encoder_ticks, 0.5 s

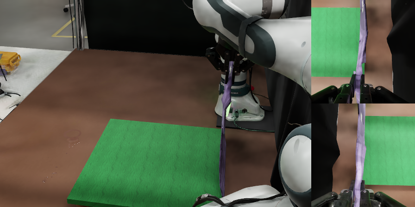R joints 33 -60 25 -132 32 88 -40, 25 -193 491, -1 27 -96, 100 4 0, 12. L joints -51 -50 -21 -131 -21 97 23, 25 163 491, 0 -26 -96, -100 -3 0, 11. Camera 37 1113 923, 17 -86 -48, -98 -19 0
2421,1365,2328,544,2411,3045,1592,12,1466,1480,1814,562,1807,3149,2305,11

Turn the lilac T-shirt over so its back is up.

2411,1383,2317,545,2399,3055,1572,0,1471,1489,1829,560,1816,3157,2327,0
